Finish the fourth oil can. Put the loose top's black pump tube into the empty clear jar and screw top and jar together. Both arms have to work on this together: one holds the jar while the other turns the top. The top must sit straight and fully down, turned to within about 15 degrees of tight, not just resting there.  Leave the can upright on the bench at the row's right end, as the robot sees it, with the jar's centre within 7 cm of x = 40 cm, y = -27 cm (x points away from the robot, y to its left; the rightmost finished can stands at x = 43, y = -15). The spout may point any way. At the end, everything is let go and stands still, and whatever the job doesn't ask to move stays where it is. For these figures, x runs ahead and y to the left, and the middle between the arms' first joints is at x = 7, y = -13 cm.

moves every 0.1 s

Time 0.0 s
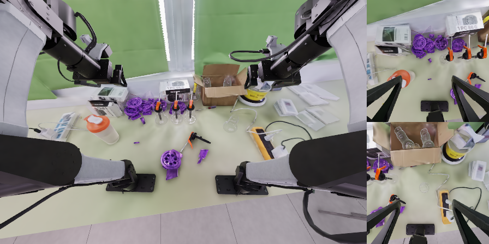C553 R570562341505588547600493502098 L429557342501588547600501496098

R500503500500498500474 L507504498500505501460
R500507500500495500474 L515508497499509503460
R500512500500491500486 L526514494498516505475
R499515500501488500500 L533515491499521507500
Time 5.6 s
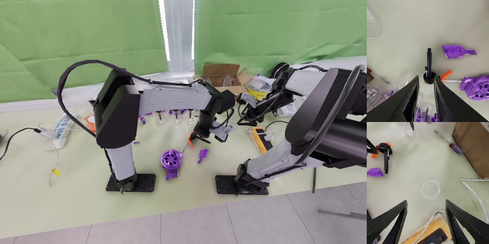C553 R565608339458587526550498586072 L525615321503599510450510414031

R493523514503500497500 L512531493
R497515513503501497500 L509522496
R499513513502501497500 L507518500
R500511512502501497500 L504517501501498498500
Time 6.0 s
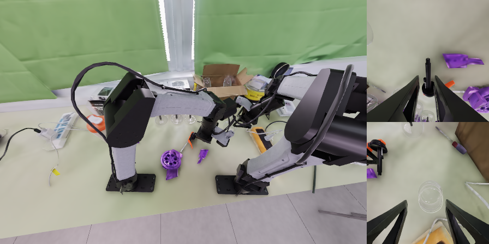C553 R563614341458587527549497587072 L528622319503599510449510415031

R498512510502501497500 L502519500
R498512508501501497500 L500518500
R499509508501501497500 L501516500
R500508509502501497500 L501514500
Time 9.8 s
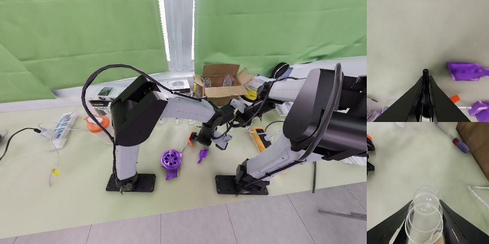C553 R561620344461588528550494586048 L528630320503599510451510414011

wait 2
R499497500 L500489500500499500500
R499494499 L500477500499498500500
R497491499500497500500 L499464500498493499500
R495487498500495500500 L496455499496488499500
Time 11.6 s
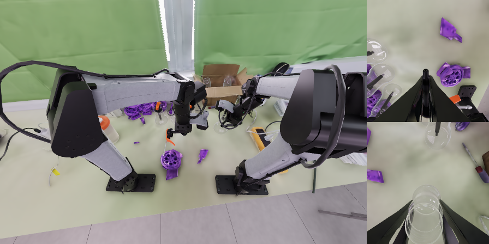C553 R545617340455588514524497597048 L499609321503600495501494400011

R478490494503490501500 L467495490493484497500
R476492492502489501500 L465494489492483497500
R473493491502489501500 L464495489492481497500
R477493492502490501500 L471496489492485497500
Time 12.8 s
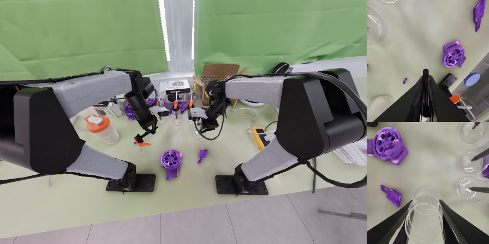C553 R512616329453588495482497598048 L461607323516597480561474425011

R469492503503493502500 L483497486491485496500
R468493502502494501500 L485497487491485496500
R465492501502493501500 L485498487491484496500
R468493502502494501500 L487499489491485497500
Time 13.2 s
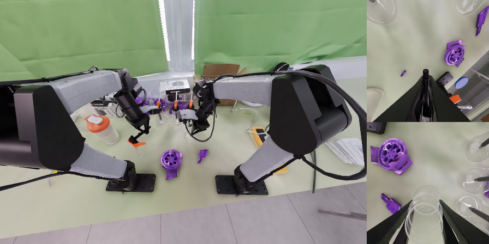C553 R501616326454588490472497596048 L453607322522595478572470438011

R464493500503493502500 L487499489491484497500
R465493500502493502500 L489499490490484496500
R466493501502493502500 L490498490491484496500
R467494501502493502500 L490498491491484496500
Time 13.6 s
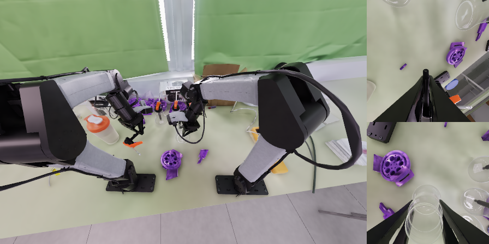C553 R491616324455588485463497593048 L447608321526593476581465452011

R473495502502494502500 L493496492492485497500
R476496502502494502500 L493496493493485497500
R480495503502495502500 L496495494494488497500
R484498504502496502500 L497495494494487496500
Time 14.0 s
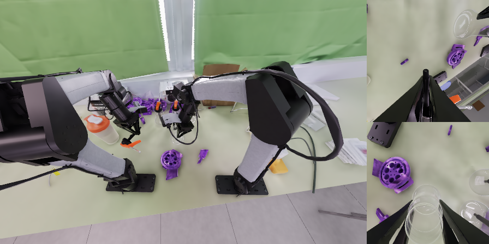C553 R485617322456588482458497591048 L442608321530592475586463465011

R487499504502496502500 L498496494494487496500
R489501504503496502500 L497496494494487496500
R489501504503495502500 L498496494494487496500
R490499505503496502500 L500495495494490497500
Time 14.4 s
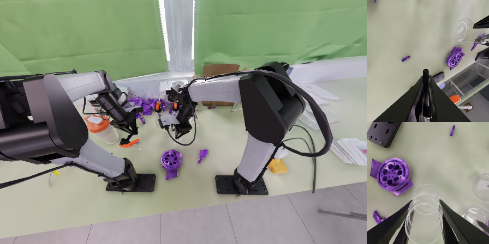C553 R483619322457588481455498589048 L439608321533591475589461476011

R491500506503496502500 L500495495493487496500
R491500506503497503500 L499495495492483496500
R492499506503497503500 L500495494492483496500
R493499505503497502500 L503495493494488497500
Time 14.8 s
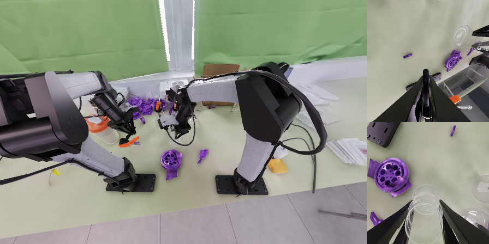C553 R482620322456588481454497589048 L437608321537590476591460490011

R494499504502497502500 L506495494496493497500
R494499504502497502500 L506495494497496497500
R495499504502498502500 L506495494497497497500
R495499504502498502500 L506495494498497497500
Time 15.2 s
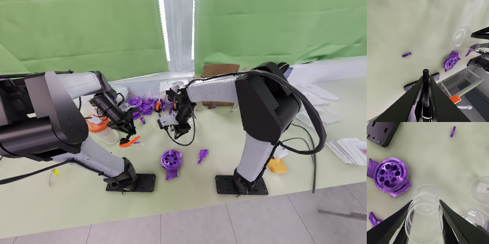C553 R482620322456588481454496589048 L437608320538589475591459493011

R495499504 L505496495498498497500
R496499503 L503497496
R498499502 L502498497
L501499498
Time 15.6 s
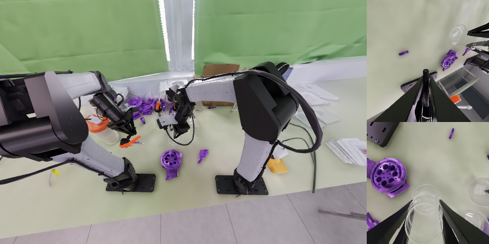C553 R481620323455588481453495588048 L438607319541588474590457496011

hold
hold
hold
hold
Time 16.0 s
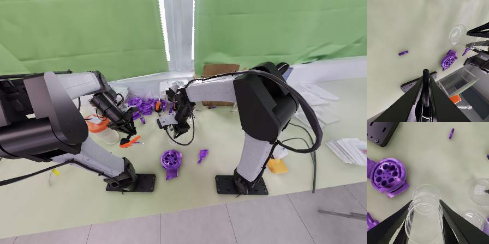C553 R481620323455588481452494588048 L438607319541588475590457496011

hold
hold
hold
R500499500500500500516 L500501499497495499500
R500499500500500500516 L500500499494490499500
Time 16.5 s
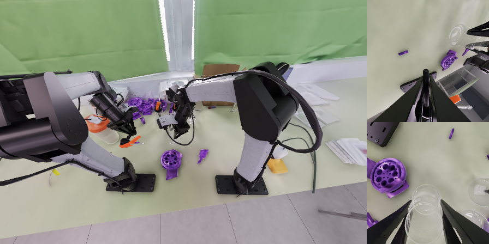C553 R481620323455588481452494588057 L438607319541588475590457497011

R505488502500500500511 L503499500490485498500
R510476505 L506499500487481497500
R517464507504498500500 L509499501485480496500
R522457507508496501500 L510499503485479496500
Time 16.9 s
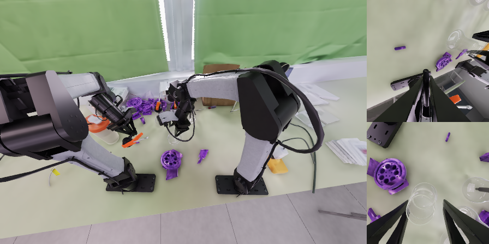C553 R482615325455587482451492587063 L439607318548584474588455517011

R522461502508495500500 L509498503488483497500
R524460498513493500500 L510497503488483497500
R526461495516491500500 L512496503488483497500
R525468494514492499500 L511497503489485497500
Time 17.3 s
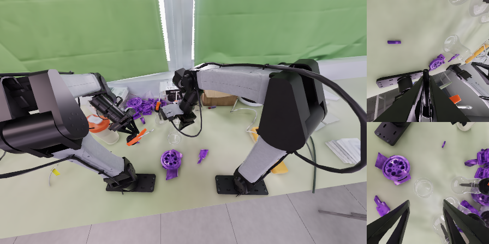C553 R487602326453588491446479581063 L441607318554580474583456535011

R528468491516491499500 L514497503488485497500
R530470489517490498500 L516497503487484496500
R527477489514492498500 L515498502488486497500
R528475488516491498500 L518498502487485496500
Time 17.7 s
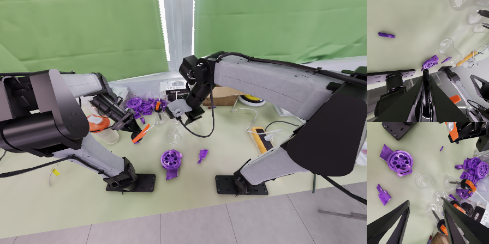C553 R493591323451587501439464571063 L444606318559577476575458550011

R530475487517491498500 L521497501486484496500
R526483489514492497500 L519498501488487497500
R527478489516492498500 L521497502488486497500
R527476489517491498500 L524496503488484497500
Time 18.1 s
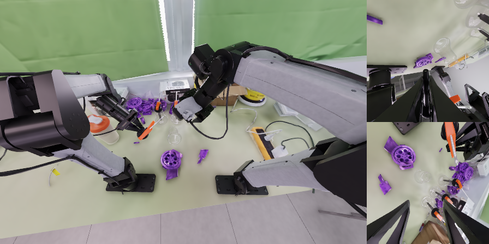C553 R499582320449585511434453558063 L450605318564573476567463564011

R523483491513493498500 L520496503491487497500
R510482489516492498500 L523495505492485497500
R497482489518490498500 L526494507491483498500
R485489492519490499500 L529494507491484498500
